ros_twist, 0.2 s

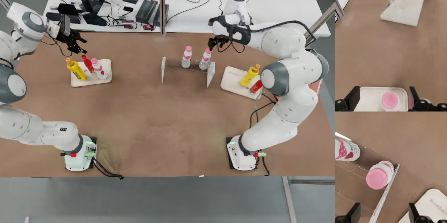R 608 -356 249, 3 3 -100, 36 -93 -2, 72. L 543 460 320, 12 -59 -80, -98 -19 0, 75. Camera -201 -21 1158, 36 -2 -93, 0 -100 2

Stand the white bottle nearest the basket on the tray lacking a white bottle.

right_twist: {linear: {x: 0.033, y: 0.074, z: -0.025}, angular: {x: 0.00, y: 0.00, z: 0.01}}
right_gripper: {position: 0.072}
left_twist: {linear: {x: 0.000, y: 0.000, z: 0.000}, angular: {x: 0.00, y: 0.00, z: 0.00}}
left_gripper: {position: 0.075}
